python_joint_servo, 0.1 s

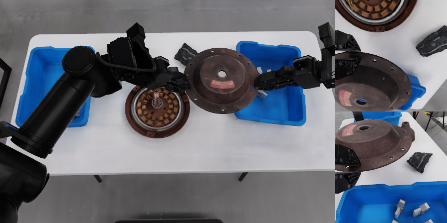R joints -64 -47 54 -45 -108 82 3, 507 -277 195, 16 66 -73, -16 -71 -68, 10. L joints -48 19 -44 -71 134 46 57, 508 -50 185, 14 -61 -78, 17 -76 63, 11. Camera 147 5 864, 38 -1 -93, -1 -100 0
right.servo_j([-1.117, -0.818, 0.939, -0.783, -1.879, 1.427, 0.055])
right.gripper.move(0.010)
left.servo_j([-0.831, 0.332, -0.764, -1.237, 2.343, 0.800, 0.996])
left.gripper.move(0.011)

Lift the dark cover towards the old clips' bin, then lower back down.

right.servo_j([-1.115, -0.801, 0.933, -0.791, -1.899, 1.439, 0.063])
right.gripper.move(0.000)
left.servo_j([-0.839, 0.313, -0.760, -1.241, 2.358, 0.810, 0.983])
left.gripper.move(0.000)
